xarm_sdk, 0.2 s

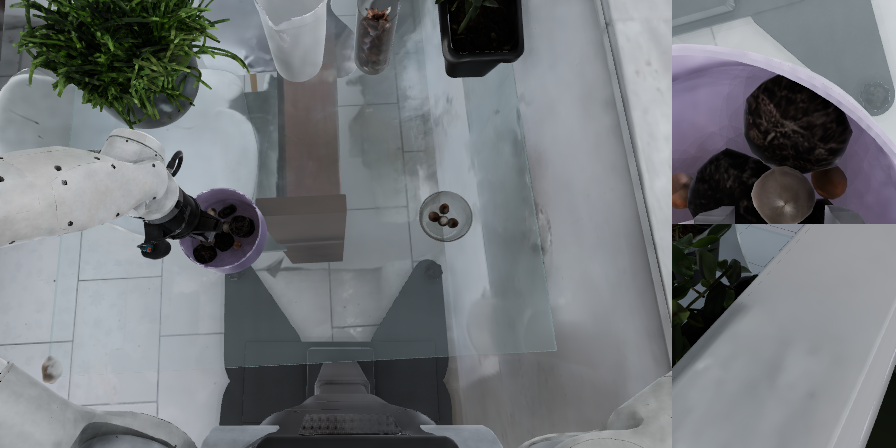R 563 -500 409, 72 41 -56, 50 -87 1, 80. L 316 266 75, -14 -8 -99, 24 96 -11, 29. Camera 157 12 855, 22 0 -97, 0 -100 0
right.set_servo_cartesian([563.2, -500.0, 408.7, 178.9, -56.0, 30.8])
right.set_gripper_position(849)
left.set_servo_cartesian([315.6, 266.1, 75.4, -173.8, -6.4, 165.1])
left.set_gripper_position(307)

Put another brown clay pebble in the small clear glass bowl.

right.set_gripper_position(850)
left.set_servo_cartesian([313.3, 265.1, 65.4, -173.8, -6.6, 164.9])
left.set_gripper_position(311)
